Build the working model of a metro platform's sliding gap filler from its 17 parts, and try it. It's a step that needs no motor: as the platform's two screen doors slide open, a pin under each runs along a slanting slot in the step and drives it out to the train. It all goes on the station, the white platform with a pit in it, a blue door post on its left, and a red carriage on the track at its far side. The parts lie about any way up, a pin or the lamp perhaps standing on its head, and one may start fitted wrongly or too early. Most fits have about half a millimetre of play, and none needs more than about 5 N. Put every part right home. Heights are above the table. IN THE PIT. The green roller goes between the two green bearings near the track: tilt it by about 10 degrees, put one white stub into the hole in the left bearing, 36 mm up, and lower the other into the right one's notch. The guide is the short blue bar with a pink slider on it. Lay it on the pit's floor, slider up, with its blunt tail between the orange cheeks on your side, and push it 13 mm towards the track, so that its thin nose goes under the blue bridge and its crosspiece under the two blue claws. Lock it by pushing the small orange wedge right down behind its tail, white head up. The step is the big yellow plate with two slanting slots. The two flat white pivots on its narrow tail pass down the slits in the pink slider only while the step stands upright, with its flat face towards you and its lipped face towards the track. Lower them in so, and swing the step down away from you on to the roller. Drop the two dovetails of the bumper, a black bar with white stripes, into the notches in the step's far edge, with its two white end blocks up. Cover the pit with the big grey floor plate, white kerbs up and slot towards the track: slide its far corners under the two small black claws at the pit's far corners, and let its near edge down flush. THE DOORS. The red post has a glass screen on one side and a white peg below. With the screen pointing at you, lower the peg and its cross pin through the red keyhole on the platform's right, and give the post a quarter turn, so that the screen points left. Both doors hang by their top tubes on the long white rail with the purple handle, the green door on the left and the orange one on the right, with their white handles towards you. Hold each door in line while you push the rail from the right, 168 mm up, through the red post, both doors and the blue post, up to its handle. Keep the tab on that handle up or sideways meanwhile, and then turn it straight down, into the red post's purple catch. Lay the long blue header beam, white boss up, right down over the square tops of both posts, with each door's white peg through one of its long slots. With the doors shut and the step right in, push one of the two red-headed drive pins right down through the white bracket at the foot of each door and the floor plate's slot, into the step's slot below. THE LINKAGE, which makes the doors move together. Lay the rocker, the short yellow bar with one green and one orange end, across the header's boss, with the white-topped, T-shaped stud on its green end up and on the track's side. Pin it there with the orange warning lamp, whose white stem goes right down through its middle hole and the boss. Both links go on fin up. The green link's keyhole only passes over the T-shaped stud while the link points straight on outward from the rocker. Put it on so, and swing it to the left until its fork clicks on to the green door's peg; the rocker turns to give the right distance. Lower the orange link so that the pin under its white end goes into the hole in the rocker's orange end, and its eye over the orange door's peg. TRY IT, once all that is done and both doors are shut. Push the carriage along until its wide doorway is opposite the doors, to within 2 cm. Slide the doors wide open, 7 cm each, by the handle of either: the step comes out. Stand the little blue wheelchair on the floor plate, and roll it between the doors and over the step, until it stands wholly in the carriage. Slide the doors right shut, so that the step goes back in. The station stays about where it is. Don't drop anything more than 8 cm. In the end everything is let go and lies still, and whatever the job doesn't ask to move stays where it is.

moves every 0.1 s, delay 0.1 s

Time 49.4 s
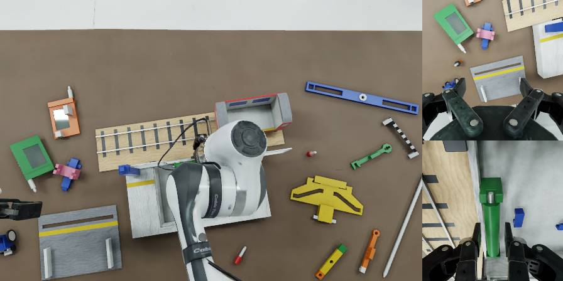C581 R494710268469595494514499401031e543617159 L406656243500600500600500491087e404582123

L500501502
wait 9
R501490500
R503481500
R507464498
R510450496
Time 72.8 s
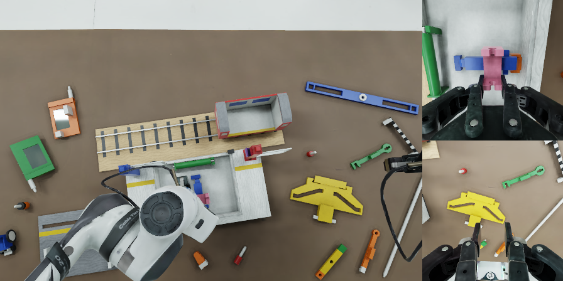C581 R603656264500600500600500509031e635585148 L491708242507600500515499401029e422585160

L493501498
L492501497
L493501497
L495500497
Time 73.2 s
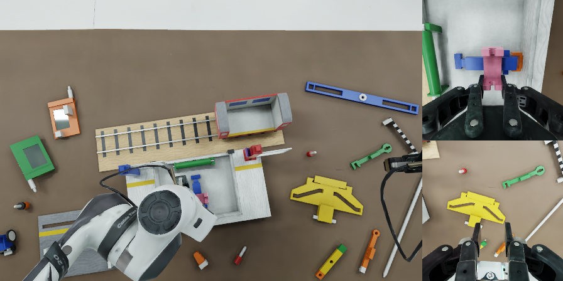C581 R603656264500600500600500509031e635585148 L490709243507600499516498401029e422585160

L495499497
L495499497
L496499497
L497500497
L498500498
L499500498
L499501498
L499503498
L499503498
L499503498
L499502498
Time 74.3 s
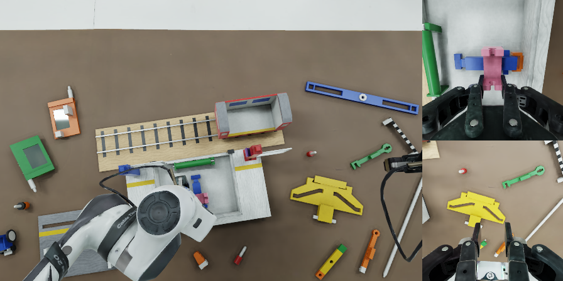C581 R603656264500600500600500509031e635585148 L490709243507600500516499401029e422585160

L499502498
L499502498
L499502498
L499502498
L499501499
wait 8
L499501499500500502490
L500501499500500503490
L500501499500500504490
L500501500500500506490
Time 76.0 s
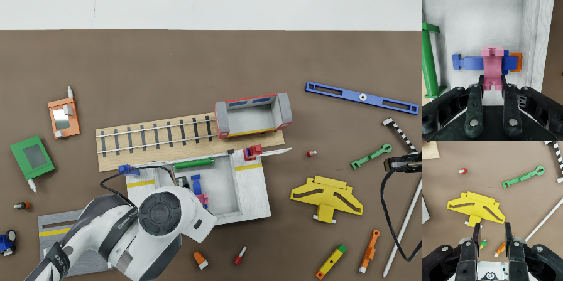C581 R603656264500600500600500509031e635585148 L490710242507600499515498401029e422585161

L500500501499500506490
L500500501499500507490
L500500502499500507490
L500501503499500507490
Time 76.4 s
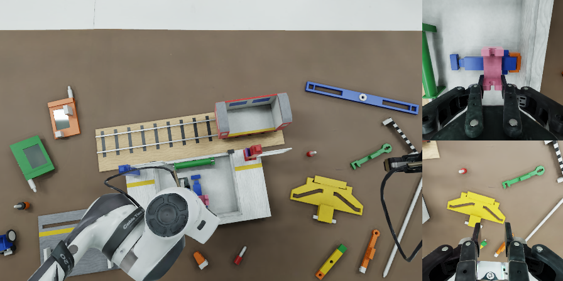C581 R603656264500600500600500509031e635585148 L490710241503600499515499401029e423585161

L500504503499500505490
L500507503499500504490
L500508503500500503490
L500508502500500503490
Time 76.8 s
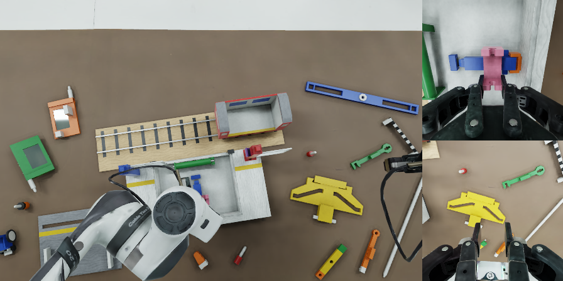C581 R603656264500600500600500509031e635585148 L490711241501600498515498401029e424586163

L500506502
L500505502
L500503502
L500503502
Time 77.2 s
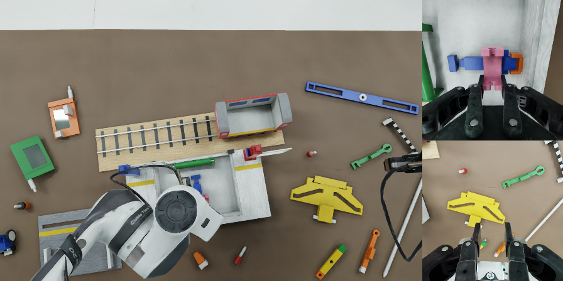C581 R603656264500600500600500509031e635585148 L490712241500600498515498401029e424586163

L500502502
L500502502
L500502502
L500502502
L500502502
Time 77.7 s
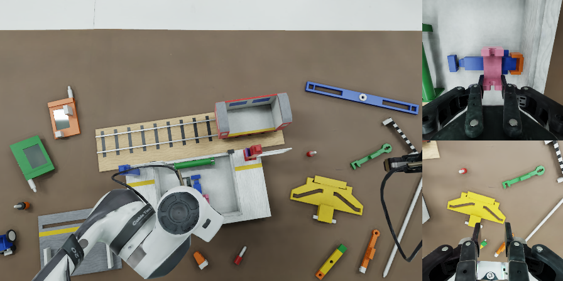C581 R603656264500600500600500509031e635585148 L490712241499600499515499401029e424586163

L500502502
L500502501
hold
L500502499
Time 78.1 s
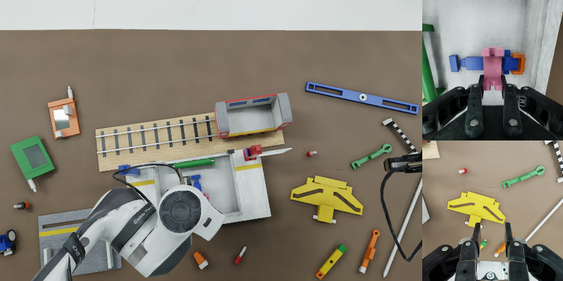C581 R603656264500600500600500509031e635585148 L490712242498600499515499401029e425587164

L500502499
L500502499
L500502503
L499502507
L498502511
L498502514
L498502515
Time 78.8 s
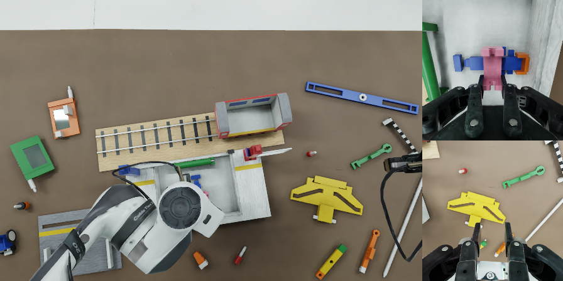C581 R603656264500600500600500509031e635585148 L490712244498600499516499401029e425587165

L498502515
L499502512
L499502510
L499502507
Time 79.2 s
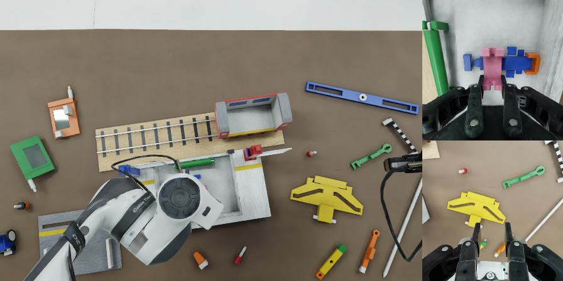C581 R603656264500600500600500509031e635585148 L489712248497600499516499401029e426588167

L500502506
L500502506
L500502506
L500502506
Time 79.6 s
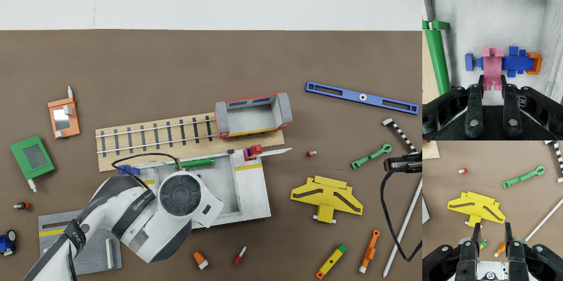C581 R603656264500600500600500509031e635585148 L489712248497600498517499401029e426588167

L500502506
L500502506
L500502506
L500502506
L500502506
L500502506
L500502506
L500502506
L500502506
L500502506
L500501503500501499490
L500501500500500500490
L502501500500500500514
L503501501500500500507
L505500501500500500507
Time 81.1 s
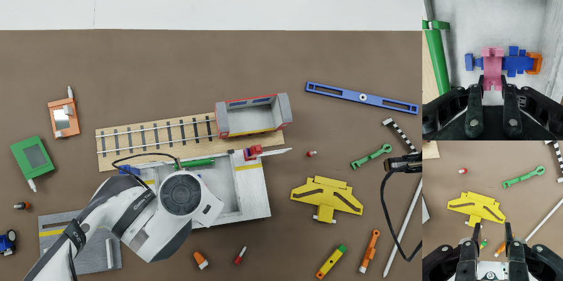C581 R603656264500600500600500509031e635585148 L489712248496600498516498401031e426588168

L509499502
L513494505501499497500
L514490506502499497500
L514490506502499496500
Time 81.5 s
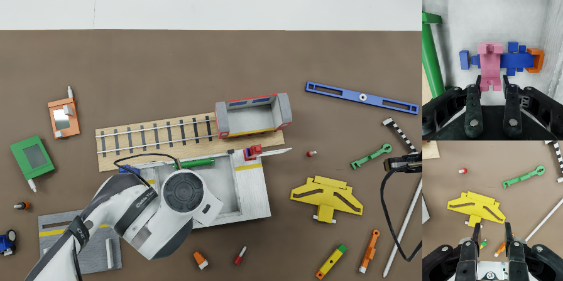C581 R603656264500600500600500509031e635585148 L487715247494600495516497401036e427589169

L514490506503499496500
L513490508503499496500
L513490510503499496500
L512490511503500496500
L511492512502500497500
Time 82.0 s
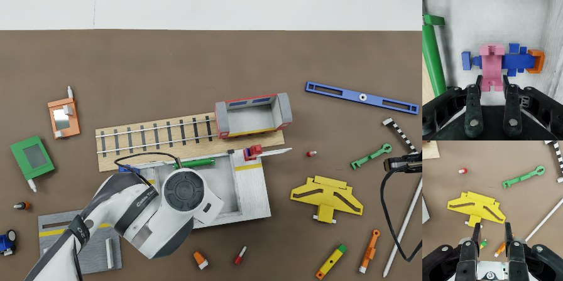C581 R603656264500600500600500509031e635585148 L488714248494600496517497401036e427589169

L509492512502500497500
L508493513502500497500
L506492513502500497500
L506492513502500497500
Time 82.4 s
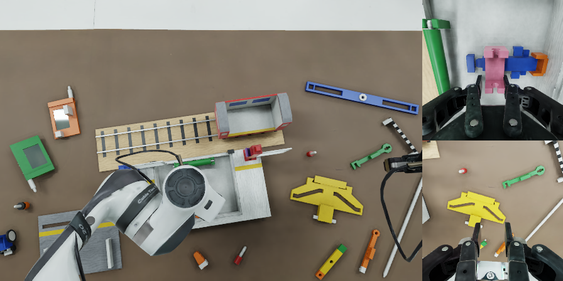C581 R603656264500600500600500509031e635585148 L489714250495600496517497402036e428590170

L506492513502501497500
L506491513502501497500
L506491511502501497500
L506491509502501498500
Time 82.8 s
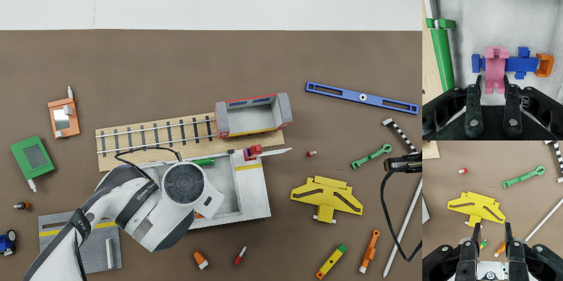C581 R603656264500600500600500509031e635585148 L488714252495600496518497402036e428590171

L506491507501502498500
L506491506501502498500
L506491506501502497500
L506491506502502497500
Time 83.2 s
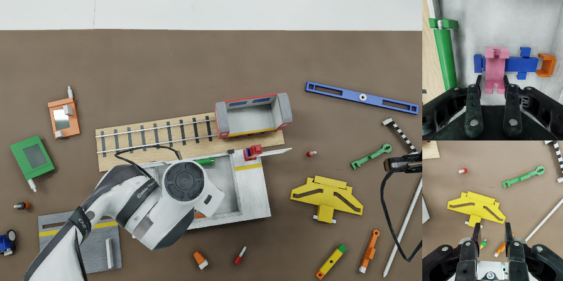C581 R603656264500600500600500509031e635585148 L488714252495600496518497402036e428590172

L506492505501501497500
L505493504
L505493504
L505494504
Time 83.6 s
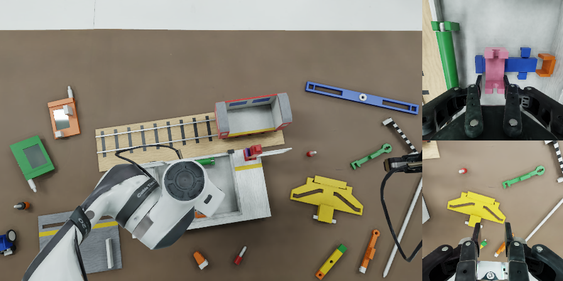C581 R603656264500600500600500509031e635585148 L489714253495600496517497401036e428590172

L505494504
L504494504
L504494504
L504494504
